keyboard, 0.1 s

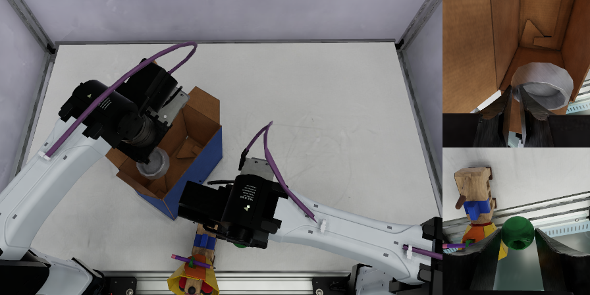R 35 687 133, 8 96 28, 98 -1 -22, 42. L -173 636 286, 0 94 33, 82 19 -54, 8. Camera 869, -1 91 42, 100 1 0

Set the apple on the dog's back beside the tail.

R> x10 L> d1 f10 w1 k1 j1 x8
